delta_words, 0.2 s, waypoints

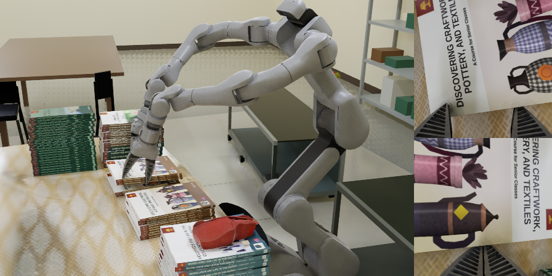R -319 833 2009, -29 94 -20, -88 -34 -32, 0. L -284 819 1784, -34 94 11, 94 32 15, 86. Camera 893, 0 34 94, 100 0 0

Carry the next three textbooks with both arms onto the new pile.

R right 5 down 13 near 18 tipnear 2 ccw 2 L left 4 down 9 away 20 tipaway 1 cw 1 close 1
